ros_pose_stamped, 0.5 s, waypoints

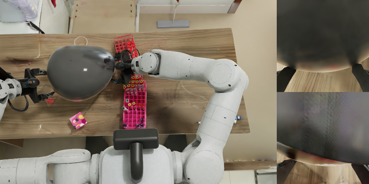R 456 107 173, 19 73 -65, 96 0 28, 82. L 395 369 198, 40 -59 -70, -92 -26 -30, 82. Camera -46 -6 1268, 34 -1 -94, -3 -100 0
right_pose: {position: {x: 0.4564, y: 0.1066, z: 0.1730}, orientation: {x: -0.600, y: -0.682, z: -0.373, w: 0.188}}
right_gripper: {position: 0.0822}
left_pose: {position: {x: 0.3951, y: 0.3688, z: 0.1978}, orientation: {x: 0.701, y: -0.598, z: 0.374, w: 0.103}}
left_gripper: {position: 0.0822}

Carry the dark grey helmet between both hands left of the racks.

right_pose: {position: {x: 0.4439, y: 0.1526, z: 0.1684}, orientation: {x: -0.583, y: -0.686, z: -0.382, w: 0.207}}
left_pose: {position: {x: 0.3957, y: 0.3842, z: 0.1891}, orientation: {x: 0.686, y: -0.605, z: 0.387, w: 0.116}}
